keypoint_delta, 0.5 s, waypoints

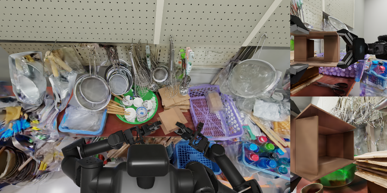R 205 961 316, -82 -3 58, -6 100 -3, 92. L 103 955 319, 91 7 42, -6 100 -3, 63. Camera 1172, 1 87 49, 100 -1 0

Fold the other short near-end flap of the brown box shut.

R500500500500508500501492501 L505501495498542500503455502
